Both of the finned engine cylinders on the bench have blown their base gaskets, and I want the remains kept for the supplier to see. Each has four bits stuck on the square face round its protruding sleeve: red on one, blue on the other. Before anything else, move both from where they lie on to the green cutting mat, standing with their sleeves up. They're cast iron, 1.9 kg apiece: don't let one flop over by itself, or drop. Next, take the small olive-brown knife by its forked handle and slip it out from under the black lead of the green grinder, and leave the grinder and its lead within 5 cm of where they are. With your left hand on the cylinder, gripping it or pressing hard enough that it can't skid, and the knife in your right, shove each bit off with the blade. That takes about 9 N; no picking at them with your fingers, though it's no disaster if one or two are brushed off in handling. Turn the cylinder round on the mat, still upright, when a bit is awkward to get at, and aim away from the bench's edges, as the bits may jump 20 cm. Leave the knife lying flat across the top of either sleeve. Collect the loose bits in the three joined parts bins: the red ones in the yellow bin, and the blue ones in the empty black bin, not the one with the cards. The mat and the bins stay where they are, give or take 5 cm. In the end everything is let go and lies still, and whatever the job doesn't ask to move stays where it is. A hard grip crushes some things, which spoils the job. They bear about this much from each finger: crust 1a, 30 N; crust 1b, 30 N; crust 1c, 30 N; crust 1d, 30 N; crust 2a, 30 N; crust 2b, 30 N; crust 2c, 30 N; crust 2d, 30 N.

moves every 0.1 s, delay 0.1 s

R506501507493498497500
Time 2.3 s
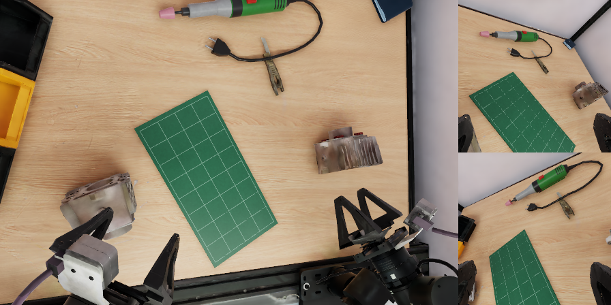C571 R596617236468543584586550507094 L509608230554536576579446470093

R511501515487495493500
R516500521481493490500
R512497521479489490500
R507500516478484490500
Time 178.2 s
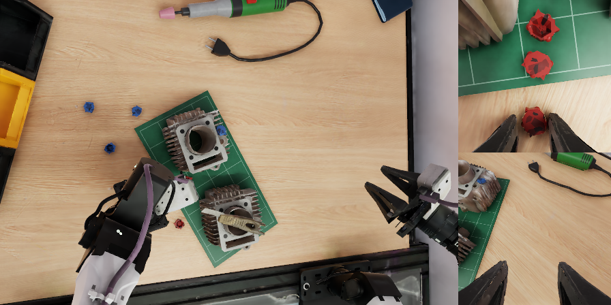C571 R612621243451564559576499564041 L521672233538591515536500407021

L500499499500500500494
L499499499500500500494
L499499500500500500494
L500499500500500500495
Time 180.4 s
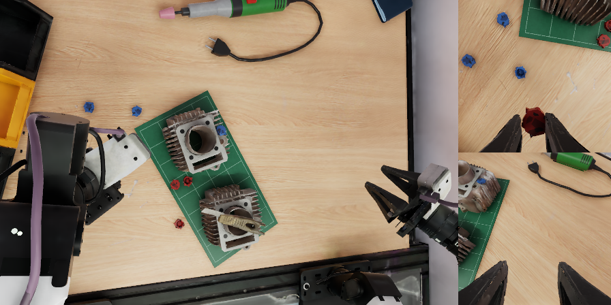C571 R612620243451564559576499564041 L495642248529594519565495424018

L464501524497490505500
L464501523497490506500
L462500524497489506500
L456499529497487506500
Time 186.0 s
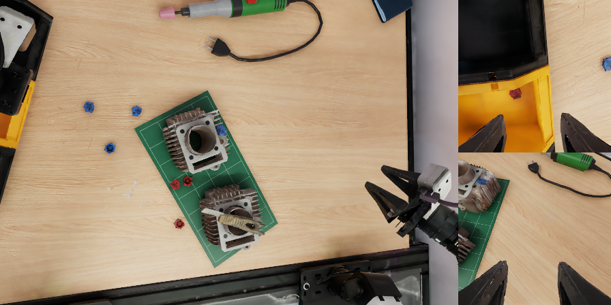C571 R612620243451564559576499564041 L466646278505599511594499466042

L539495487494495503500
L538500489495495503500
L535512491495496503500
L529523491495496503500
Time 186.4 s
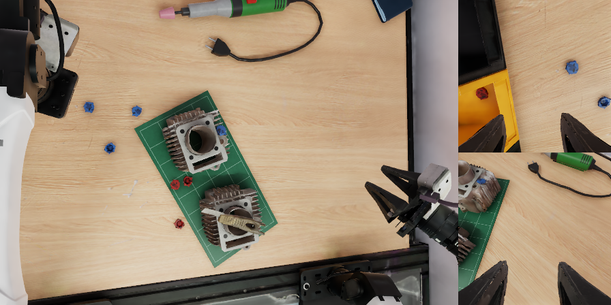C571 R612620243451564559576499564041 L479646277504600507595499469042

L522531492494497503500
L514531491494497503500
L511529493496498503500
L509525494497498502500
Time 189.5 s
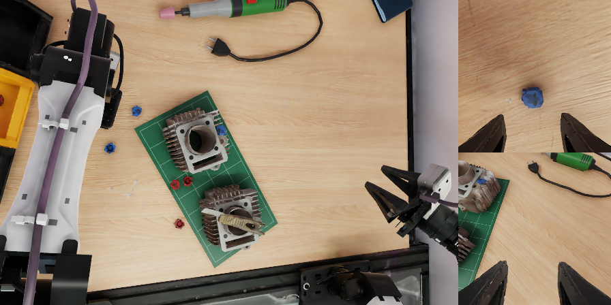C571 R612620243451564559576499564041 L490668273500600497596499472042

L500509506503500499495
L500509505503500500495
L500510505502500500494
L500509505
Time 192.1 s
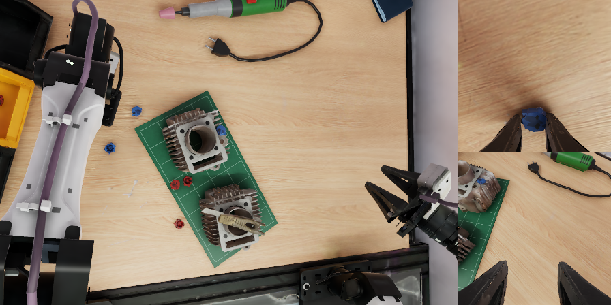C571 R612620243451564559576499564041 L490670276500600501596500472018

L483437512505500498500
L474432516507500498500
L467429519508500497500
L466442520509501496500
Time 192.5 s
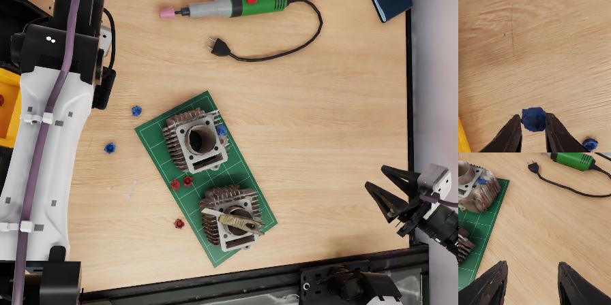C571 R612620243451564559576499564041 L485655284501600508596501474018

L468456520509502496500
L472472516507503496500
L472483520507504495500
L471492525508504495500
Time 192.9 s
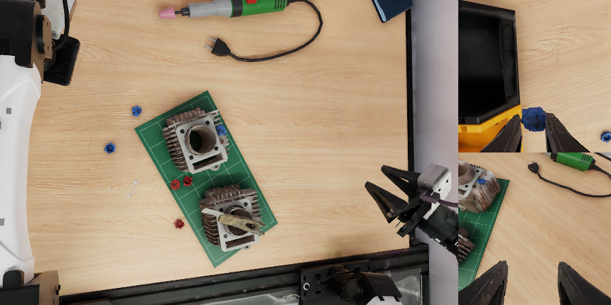C571 R612620243451564559576499564041 L474643291502598519597503475018

L471501527508504495500
L471509529509503495500
L472510534512503494500
L474508536514504495500
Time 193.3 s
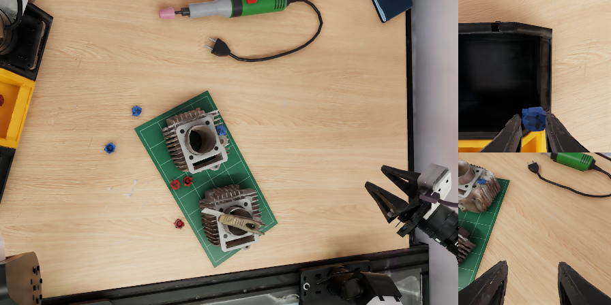C571 R612620243451564559576499564041 L464647297506597524597501475018

L479517533513504495500
L485524528512504496500
L491528523510503497500
L496524515506503497500
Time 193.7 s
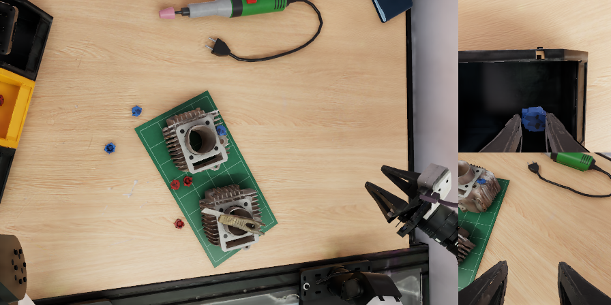C571 R612620243451564559576499564041 L457653305508594532597501474018

L498524510504503497500
L499522507504502498500
L499521503503502498500
L499521502503502498500
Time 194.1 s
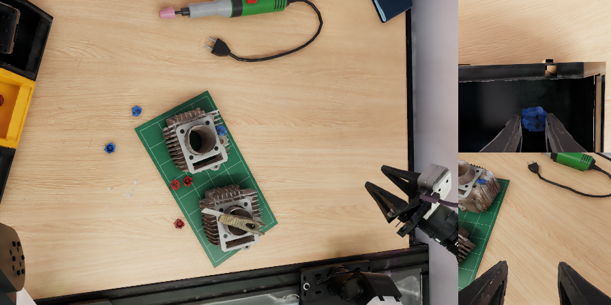C571 R612620243451564559576499564041 L457660306509594534596501473018

L499516503503502498500
L499515503503501498500
L499514502502501498500
L499514501501501498500
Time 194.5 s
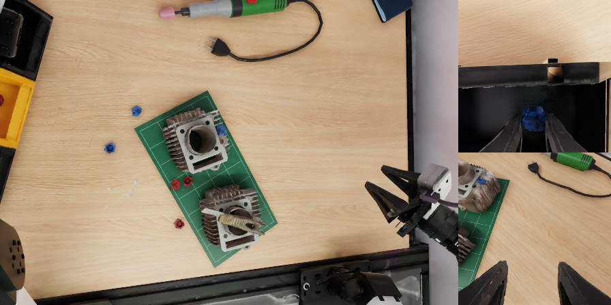C571 R612620243451564559576499564041 L457663307508593535596502473018

L499515500
L499514499
L500511498501501497514
L500508498501501497511
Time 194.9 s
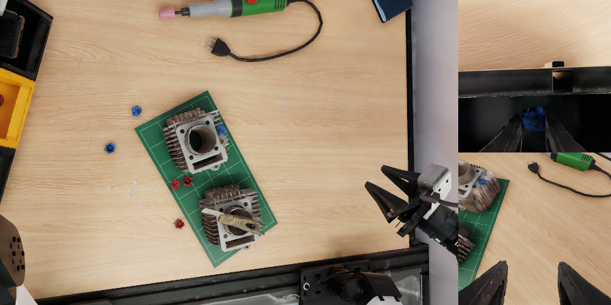C571 R612620243451564559576499564041 L457666307508593535596502473020

L500505499501501498511
L499503499
L499503499
L499503499
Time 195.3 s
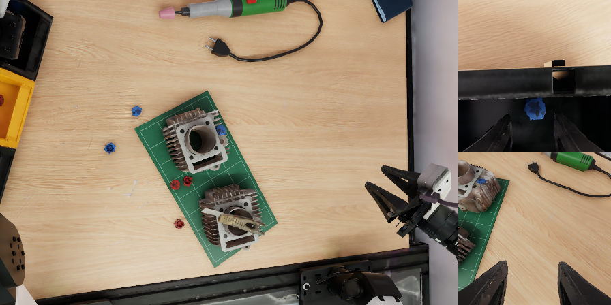C571 R612620243451564559576499564041 L457667307509593535596501473032

hold
hold
hold
hold
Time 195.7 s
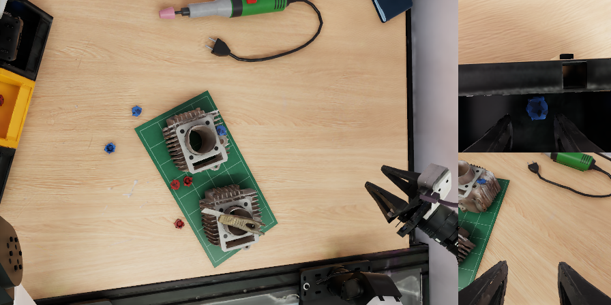C571 R612620243451564559576499564041 L456668307510593536596500472032

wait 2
L501480499
L501460499
L504441497
L507424498500500500500
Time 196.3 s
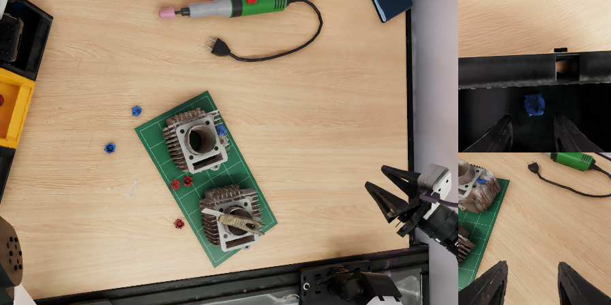C571 R612620243451564559576499564041 L457664307511593534596499472032

L520433488498501501507
L531445477495501502507
L542460468492501503505
L536470474494501503500
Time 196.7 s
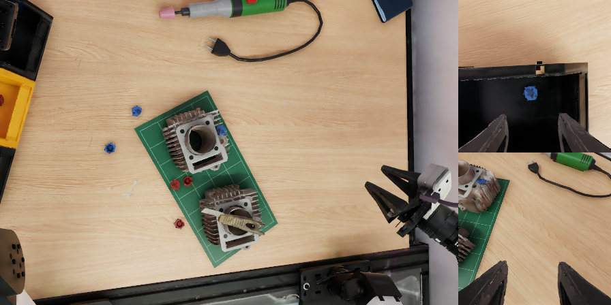C571 R612620243451564559576499564041 L462650305511594532595499470039

L534477473493500504500
L530481471492498504500
L534482467491498505500
L528482472493498505500
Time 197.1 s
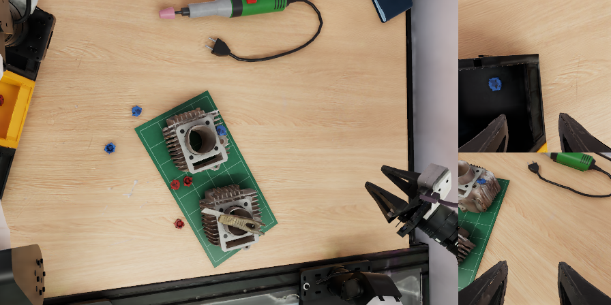C571 R612620243451564559576499564041 L472648300511596525595498468039

L532482471494498505500
L531484470494498505500
L534486467493498505500
L528486473494498505500
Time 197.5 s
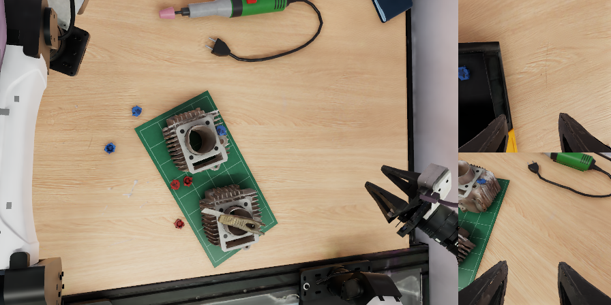C571 R612620243451564559576499564041 L483647293509598519594498466039

L529491473494498505500
L527496472494497505500
L530500468493498506500
L525497473495498505500
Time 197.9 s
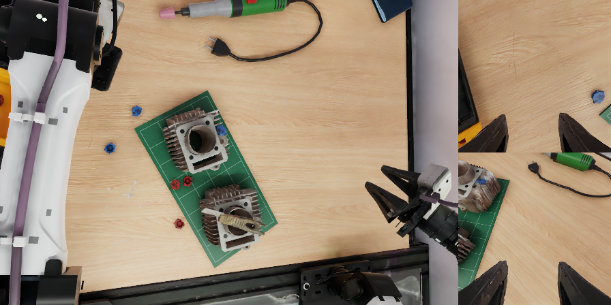C571 R612620243451564559576499564041 L494650287507599511594497465039

L524500476496498505500
L521505478497497505500
L522511478496498505500
L520507483498498504500
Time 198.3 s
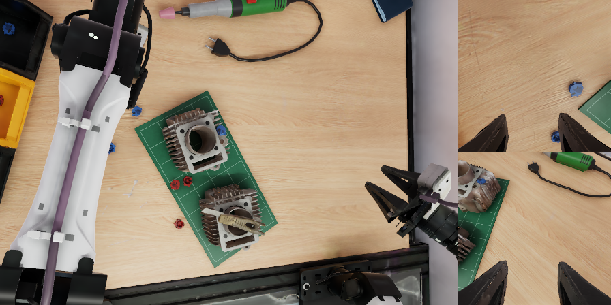C571 R612620243451564559576499564041 L502655280504600504593497464039

L519506488500499504500
L514507491500498504500
L512508491500498504500
L511507492500498504500
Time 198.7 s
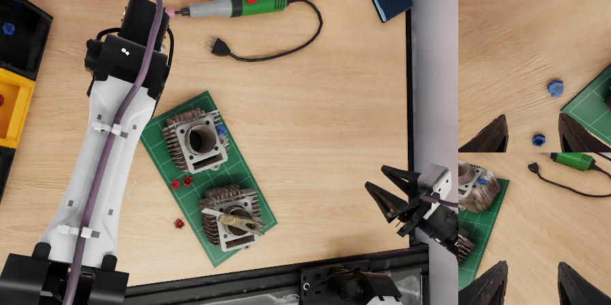C571 R612620243451564559576499564041 L507659277504600502593497464039

L509508493500498504500
L507507494500498504500
L506507495499499504500
L505507494499499504500
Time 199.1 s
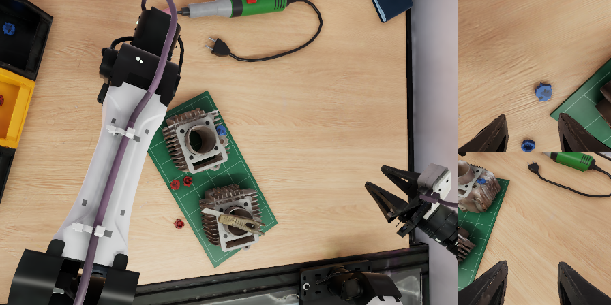C571 R612620243451564559576499564041 L510661276504600502593497464039

L505508494499499504500
L505509493498499504500
L504508493498499504500
L502506495498499504500
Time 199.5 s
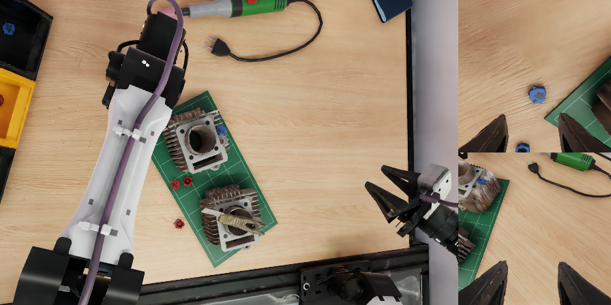C571 R612620243451564559576499564041 L512662275504600501593497464039

L500504495499499504500
L500503496499499504500
L499503496499499504500
L500502496499499504500
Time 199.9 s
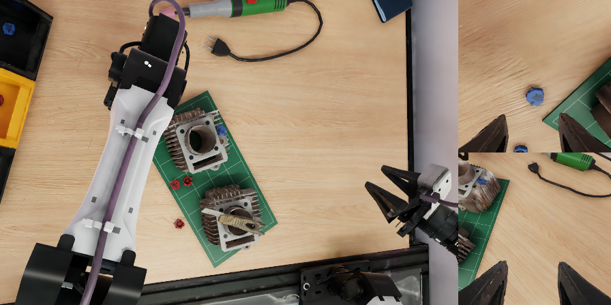C571 R612620243451564559576499564041 L512663275503600501593497464039

L500502496499499504500
L499502496499500503500
L498501497
L498500498
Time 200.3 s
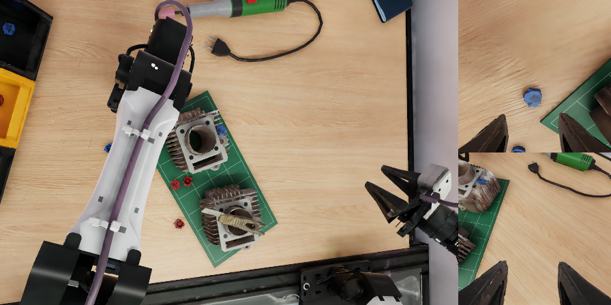C571 R612620243451564559576499564041 L513663274501600501593500464039

L498499499
L498500498
L499500498
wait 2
L499507499
L499513499
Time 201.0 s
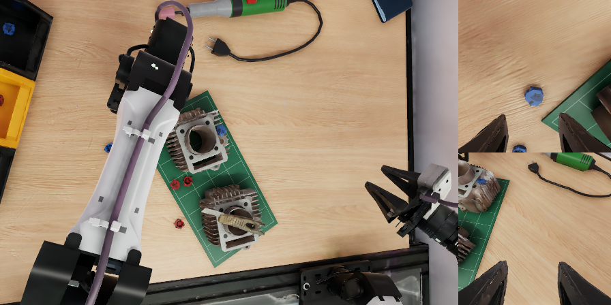C571 R612620243451564559576499564041 L512664274500600501594500465039

L499516500499499499500
L501516503
L502514507
L502512507
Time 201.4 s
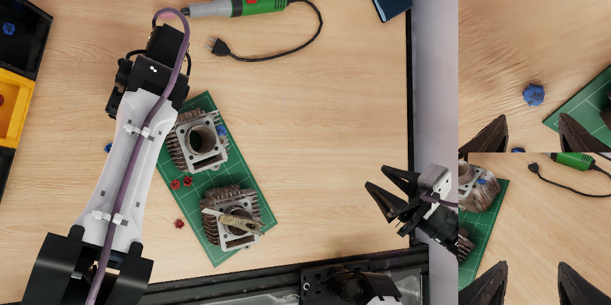C571 R612620243451564559576499564041 L511668272499600497594500465039

L502510507503500498495
L503510507503500498495
L503511507
L503509507
